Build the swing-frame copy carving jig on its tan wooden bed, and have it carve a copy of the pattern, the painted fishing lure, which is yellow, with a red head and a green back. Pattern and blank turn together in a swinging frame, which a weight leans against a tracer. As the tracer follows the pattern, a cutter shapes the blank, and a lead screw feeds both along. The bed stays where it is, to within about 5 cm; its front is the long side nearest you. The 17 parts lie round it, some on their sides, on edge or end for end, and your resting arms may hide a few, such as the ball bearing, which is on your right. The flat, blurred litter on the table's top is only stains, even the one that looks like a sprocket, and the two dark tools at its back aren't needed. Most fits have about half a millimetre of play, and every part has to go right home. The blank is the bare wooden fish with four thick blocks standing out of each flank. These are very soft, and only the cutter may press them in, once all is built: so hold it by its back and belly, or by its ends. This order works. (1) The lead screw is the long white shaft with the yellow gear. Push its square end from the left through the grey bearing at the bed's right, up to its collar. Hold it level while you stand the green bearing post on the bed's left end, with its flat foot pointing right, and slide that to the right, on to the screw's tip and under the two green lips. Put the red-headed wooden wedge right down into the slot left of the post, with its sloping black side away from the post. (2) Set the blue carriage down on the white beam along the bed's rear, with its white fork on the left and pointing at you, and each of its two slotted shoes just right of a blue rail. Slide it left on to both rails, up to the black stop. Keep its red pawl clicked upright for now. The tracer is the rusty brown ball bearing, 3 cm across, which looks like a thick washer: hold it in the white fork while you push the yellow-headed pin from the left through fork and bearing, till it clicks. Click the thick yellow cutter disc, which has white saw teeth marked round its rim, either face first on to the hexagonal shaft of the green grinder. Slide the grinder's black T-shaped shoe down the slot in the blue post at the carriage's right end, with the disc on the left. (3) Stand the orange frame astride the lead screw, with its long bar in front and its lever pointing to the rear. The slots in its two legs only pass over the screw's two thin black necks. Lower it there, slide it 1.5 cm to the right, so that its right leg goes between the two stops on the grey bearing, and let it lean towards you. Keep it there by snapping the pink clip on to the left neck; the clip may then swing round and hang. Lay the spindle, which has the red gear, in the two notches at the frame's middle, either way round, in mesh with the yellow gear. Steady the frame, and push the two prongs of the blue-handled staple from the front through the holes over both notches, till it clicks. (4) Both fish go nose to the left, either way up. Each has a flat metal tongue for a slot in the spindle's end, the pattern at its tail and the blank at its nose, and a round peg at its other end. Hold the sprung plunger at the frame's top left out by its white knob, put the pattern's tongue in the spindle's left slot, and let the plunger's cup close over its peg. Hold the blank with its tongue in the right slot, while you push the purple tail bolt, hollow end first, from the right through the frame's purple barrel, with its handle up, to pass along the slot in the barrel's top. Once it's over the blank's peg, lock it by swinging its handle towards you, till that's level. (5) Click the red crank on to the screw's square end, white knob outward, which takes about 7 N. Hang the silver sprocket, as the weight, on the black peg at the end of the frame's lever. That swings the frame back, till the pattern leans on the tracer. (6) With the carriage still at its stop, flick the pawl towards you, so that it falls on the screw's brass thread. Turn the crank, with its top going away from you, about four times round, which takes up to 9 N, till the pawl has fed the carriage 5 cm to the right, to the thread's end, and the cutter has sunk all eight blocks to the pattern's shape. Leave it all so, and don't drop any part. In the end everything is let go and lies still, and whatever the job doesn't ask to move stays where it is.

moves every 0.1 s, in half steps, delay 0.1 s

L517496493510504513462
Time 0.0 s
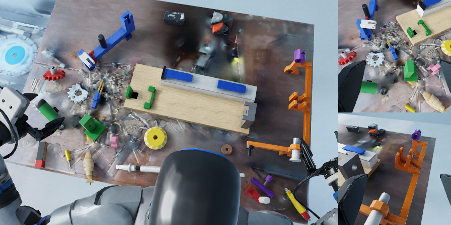C572 R588678292478527594597501523082e568687227 L435661304551557564579499438082e431654240

L536492484518506526462
L552490480526510537475
L556488483526512540494
L553492488526514538500e515512465
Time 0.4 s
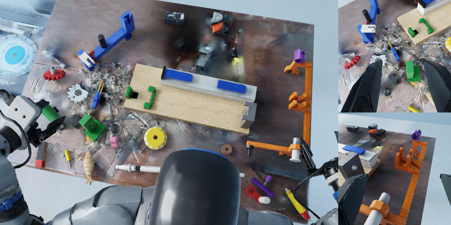C572 R588678292478527594597501523082e568687227 L440661301545557569576516437045e432657235

L549494490526514538500e513510468
L547498493526518538500
L548496495528518538500
L544500495528518538500
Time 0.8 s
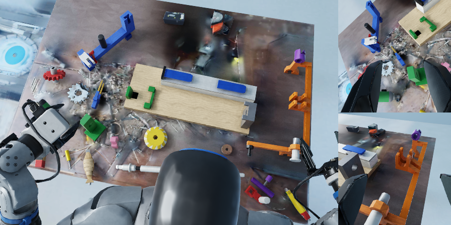C572 R588678292478527594597501523082e568687227 L449660299539555574565541435045e435660230

L540502496528518536500
L538504496526520537500
L536506499524522535500
L534508499524522535500
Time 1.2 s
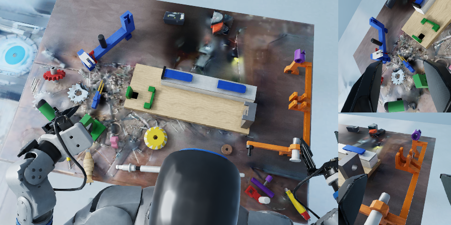C572 R588678292478527594597501523082e568687227 L456660298537550578546563438045e438665228

L534508499526522535500e518520483
L534510499525524533500e518518483
L536510499525526533500
L534512499525528531500
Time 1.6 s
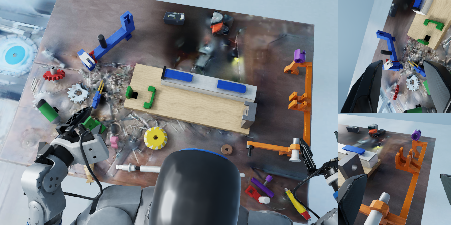C572 R588678292478527594597501523082e568687227 L462661298538544581525580445045e440669226

L534512499523530531500e512526502
L534512499523530529500
L532516499521530529500
L530518497521530529500
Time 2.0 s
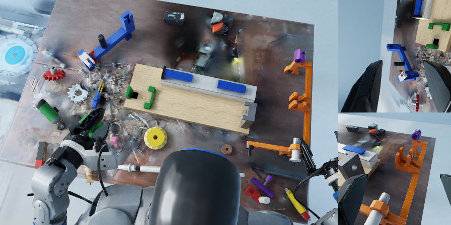C572 R588678292478527594597501523082e568687227 L467661298545538581502590457045e443673226

L530518497521530529500
L530518495520532527500
L530518495520532525500
L530518497520534525500e496508517
